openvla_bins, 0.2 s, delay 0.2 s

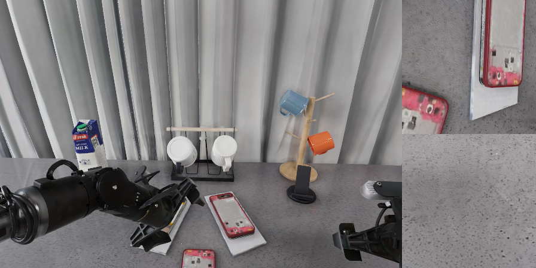R 307 193 428, 0 38 92, 100 0 0, 99. L -42 178 495, 49 46 74, 69 -73 0, 99. Camera 476, 0 -92 -39

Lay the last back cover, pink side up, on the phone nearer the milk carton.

128 128 128 128 128 128 255 132 139 124 134 122 155 255
